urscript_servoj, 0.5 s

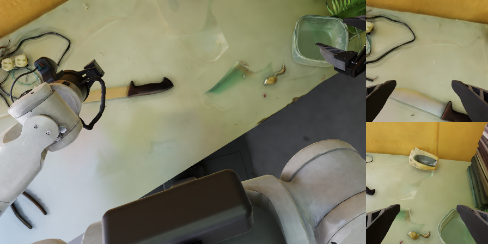R joints -131 -62 166 -129 19 50 77, 254 -406 265, 75 31 -59, 38 -92 -1, 82. L joints 61 -34 -46 -133 -119 17 79, 396 150 140, 58 -10 -81, 15 -96 23, 81. Camera 105 -20 812, 15 -5 -99, -33 -95 0
servoj([-2.2913, -1.0813, 2.8916, -2.2572, 0.3253, 0.8675, 1.3506]) # right
rq_move(0) # right
servoj([1.0712, -0.5937, -0.8031, -2.3170, -2.0777, 0.2967, 1.3777]) # left
rq_move(5) # left

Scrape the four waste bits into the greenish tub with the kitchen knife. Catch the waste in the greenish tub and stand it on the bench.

servoj([-0.0122, -0.9642, 0.3321, -1.9298, -2.8284, -0.6739, 1.5610]) # left
rq_move(32) # left
